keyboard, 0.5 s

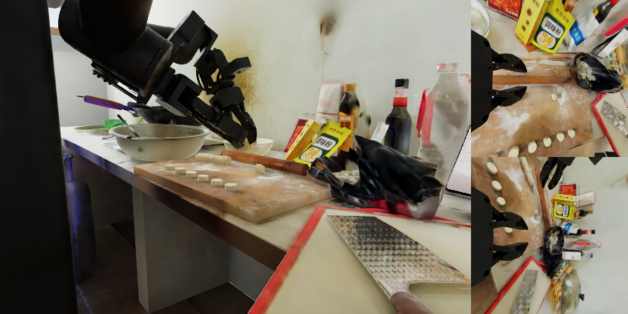R -1 73 628, 74 57 36, 43 0 -90, 34. L 27 124 923, 40 89 -22, -75 18 -63, 38. Camera 208, 0 18 98, 100 0 0

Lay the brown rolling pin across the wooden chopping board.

L> a8 r66 w4
